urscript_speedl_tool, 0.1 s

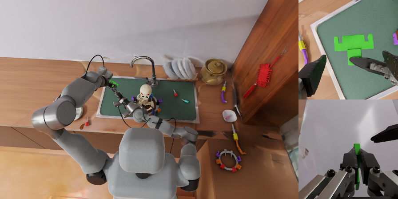R -269 1008 767, -68 -21 70, 3 -96 -26, 9. L -266 973 766, 11 84 54, 88 16 -44, 78. Camera 1227, 0 84 55, 100 0 0

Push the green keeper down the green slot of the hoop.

speedl(in_tool([0.000, 0.000, 0.000, 0.00, 0.00, 0.00]), a=5) # right
rq_move(255) # right
speedl(in_tool([0.000, -0.130, -0.117, 0.02, -0.02, 0.01]), a=5) # left
rq_move(54) # left
